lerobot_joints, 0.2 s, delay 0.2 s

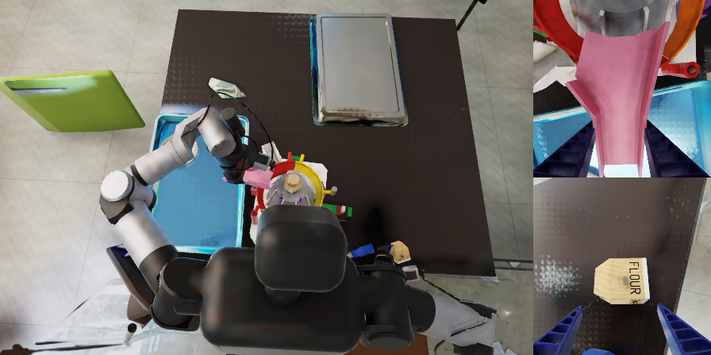R joints 10 -67 66 -134 41 91 76, 164 -389 62, 58 -53 -61, -81 -32 -49, 79. L joints -73 58 -48 -101 93 90 133, 372 117 246, -6 -27 -96, -98 21 0, 48. Camera -47 22 1341, 35 2 -94, 4 -100 -1
{"right_j1.pos": 10.5, "right_j2.pos": -67.5, "right_j3.pos": 65.8, "right_j4.pos": -134.2, "right_j5.pos": 41.0, "right_j6.pos": 90.5, "right_j7.pos": 76.0, "right_grip.pos": 77, "left_j1.pos": -72.5, "left_j2.pos": 58.1, "left_j3.pos": -48.0, "left_j4.pos": -101.2, "left_j5.pos": 92.6, "left_j6.pos": 90.0, "left_j7.pos": 132.7, "left_grip.pos": 46}

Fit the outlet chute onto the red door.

{"right_j1.pos": 10.5, "right_j2.pos": -67.5, "right_j3.pos": 65.8, "right_j4.pos": -134.2, "right_j5.pos": 41.0, "right_j6.pos": 90.5, "right_j7.pos": 76.0, "right_grip.pos": 78, "left_j1.pos": -71.5, "left_j2.pos": 57.8, "left_j3.pos": -48.5, "left_j4.pos": -101.5, "left_j5.pos": 91.8, "left_j6.pos": 89.0, "left_j7.pos": 132.8, "left_grip.pos": 4}
